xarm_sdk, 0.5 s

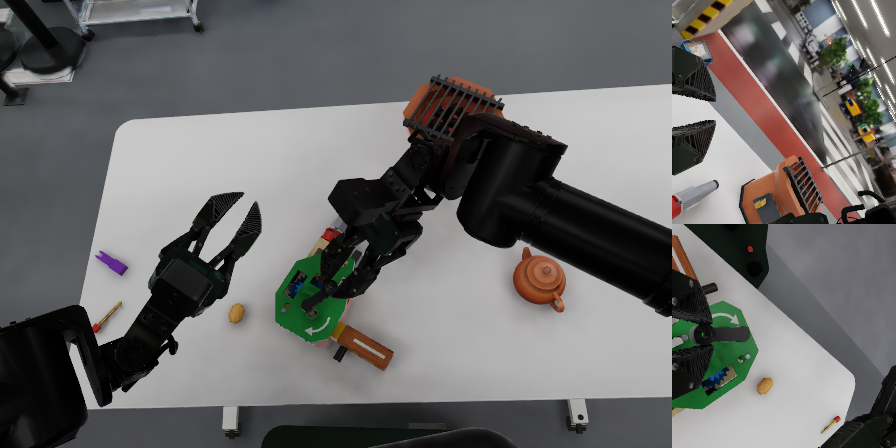R 383 72 144, -39 57 -72, 83 56 0, 20. L 467 186 249, 89 -36 -26, -45 -76 -47, 19. Camera 155 -3 854, 42 9 -90, 3 -100 -9
right.set_servo_cartesian([383.5, 71.5, 143.6, -179.8, -44.0, 124.2])
right.set_gripper_position(176)
left.set_servo_cartesian([467.3, 186.0, 249.2, -119.3, -57.3, -86.7])
left.set_gripper_position(174)

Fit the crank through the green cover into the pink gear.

right.set_servo_cartesian([383.5, 71.2, 129.4, -179.9, -44.0, 124.3])
right.set_gripper_position(0)
left.set_servo_cartesian([467.3, 185.9, 248.9, -119.3, -57.3, -86.7])
left.set_gripper_position(176)
